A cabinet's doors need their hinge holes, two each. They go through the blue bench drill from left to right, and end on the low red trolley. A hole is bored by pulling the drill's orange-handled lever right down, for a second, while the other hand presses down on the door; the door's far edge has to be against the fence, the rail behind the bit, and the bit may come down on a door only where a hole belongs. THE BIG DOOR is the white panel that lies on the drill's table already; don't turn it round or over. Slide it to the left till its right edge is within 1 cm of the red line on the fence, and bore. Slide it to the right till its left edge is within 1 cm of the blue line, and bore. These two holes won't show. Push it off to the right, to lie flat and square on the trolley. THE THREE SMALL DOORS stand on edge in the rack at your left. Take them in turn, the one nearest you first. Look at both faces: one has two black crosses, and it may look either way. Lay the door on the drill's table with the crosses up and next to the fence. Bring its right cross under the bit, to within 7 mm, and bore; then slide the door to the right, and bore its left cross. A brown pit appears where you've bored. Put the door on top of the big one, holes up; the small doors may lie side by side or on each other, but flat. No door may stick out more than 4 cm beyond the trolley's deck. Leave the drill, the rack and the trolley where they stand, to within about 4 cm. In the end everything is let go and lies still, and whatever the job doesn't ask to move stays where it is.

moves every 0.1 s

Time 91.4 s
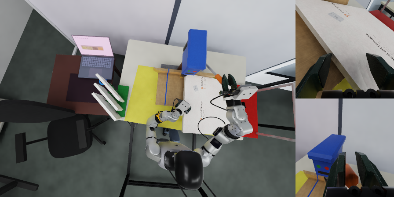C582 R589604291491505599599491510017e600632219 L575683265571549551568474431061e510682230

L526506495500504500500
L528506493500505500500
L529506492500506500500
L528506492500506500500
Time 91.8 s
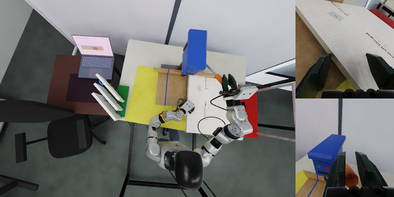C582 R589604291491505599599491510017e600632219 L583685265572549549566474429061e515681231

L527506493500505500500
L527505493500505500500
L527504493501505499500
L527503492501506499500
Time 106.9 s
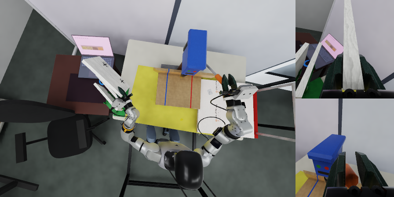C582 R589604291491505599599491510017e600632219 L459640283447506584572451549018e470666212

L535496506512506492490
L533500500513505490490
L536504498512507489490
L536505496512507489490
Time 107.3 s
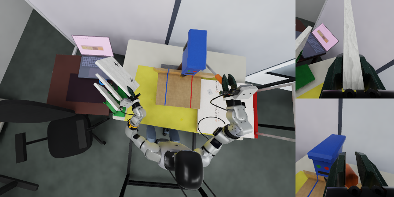C582 R589604291491505599599491510017e600632219 L471648285453508588567438541018e475674216

L535504494512507489490
L535505493512507489490
L525497494511505493490
L525497494511505493490
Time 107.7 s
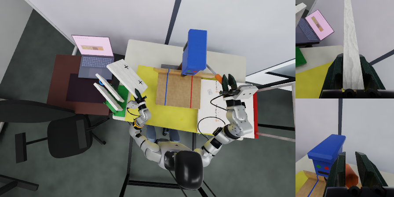C582 R589604291491505599599491510017e600632219 L480656284459510591560428535018e479682215

L528500494512505492490
L536507494511507489490
L527498496511505493490
L527496495512506493490
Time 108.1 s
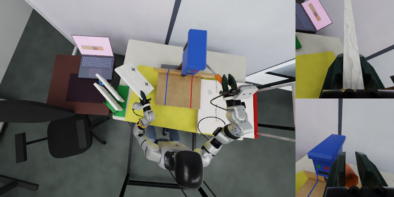C582 R589604291491505599599491510017e600632219 L489663282464511593553421530018e485689214

L530499495513507491490
L538506494512509489490
L527496496512506493490
L527493493513507492490
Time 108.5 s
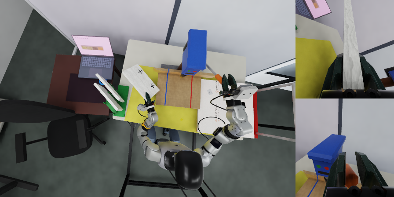C582 R589604291491505599599491510017e600632219 L497671281470513595545415526018e490695211

L531495490513509490490
L534498490512510489490
L534495486513511488490
L534493481515513485490
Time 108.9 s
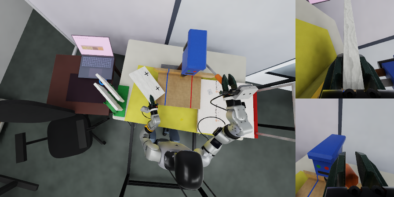C582 R589604291491505599599491510017e600632219 L507678277480511597534408517018e495700204

L527489485513511488490
L526486482512512487490
L529485478513514485490
L534491471513517482490
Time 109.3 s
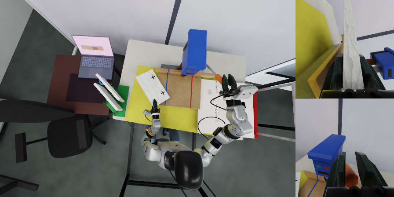C582 R589604291491505599599491510017e600632219 L514682271494509599523403510018e497702194

L535491470513518481490
L529491475512515482490
L525494480510513483490
L517490488509508488490
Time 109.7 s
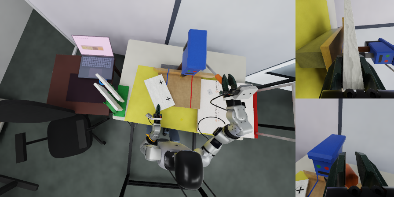C582 R589604291491505599599491510017e600632219 L521687263508506599509400505018e496702184

L511493494507504492490
L507495498506502494490
L505500499504501494490
L506496499504502495490
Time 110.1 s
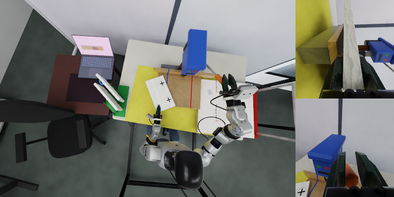C582 R589604291491505599599491510017e600632219 L522690262511504599503400504018e496702181

L506497499504502496490
L506499498503502497490
L506501498503502497490
L507502498502502497490
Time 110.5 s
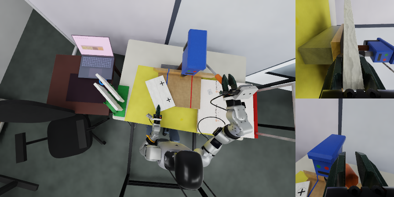C582 R589604291491505599599491510017e600632219 L522691262511502599502400502018e496701180

L507501498501501497490
L507501498
L507503498
L506502498500502498514
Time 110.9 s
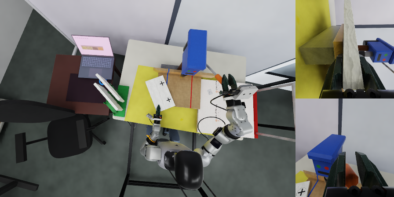C582 R589604291491505599599491510017e600632219 L522692262511500599501400500019e496702180

L506501498
L506500498
L505497498501501498492
L506496498501501498490
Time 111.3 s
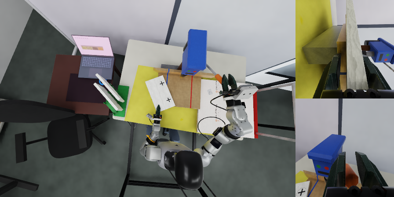C582 R589604291491505599599491510017e600632219 L522693262511501599501400501025e496701179

L506496498501501498494
L506498498
L506498498
L506498498
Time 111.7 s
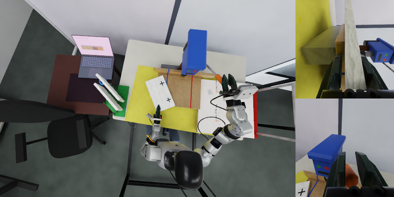C582 R589604291491505599599491510017e600632219 L522693262510500599501400500022e496701179

L505498498500502499538
L505498498500502498538
L505496499501502498525
L505496499501501498506
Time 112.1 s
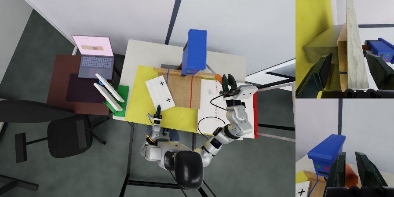C582 R589604291491505599599491510017e600632219 L523694262511502599501400502059e496701179

L504495499
L504495499
L504495499
L504495499
L504495499
L504495499
L504495499
L504495499
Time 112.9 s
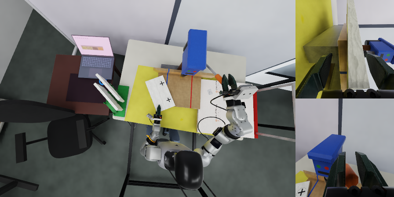C582 R589604291491505599599491510017e600632219 L523694262511502599501400502059e496701179

L504495499
L503495499
L501496500
L501497500
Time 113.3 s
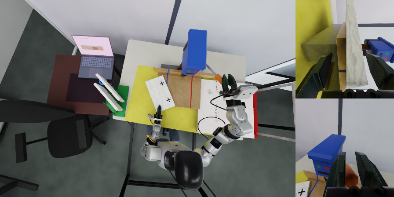C582 R589604291491505599599491510017e600632219 L524693262512501599501400501059e496701179

L501497500
L500497500
L501498500
L501498500
hold
L501498500
L501498500
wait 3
L496498497501503502500
L492498495501505505500
L485498490501509509500
L479497487502511512500
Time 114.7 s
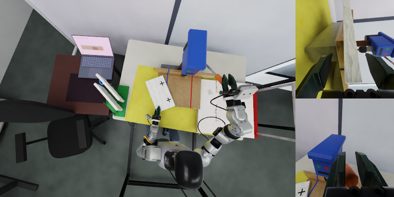C582 R589604291491505599599491510017e600632219 L521693259520502598510401500059e489697177

L476496485502513514500
L476494486502513513500
L483488491502510512500
L491483497502507511500
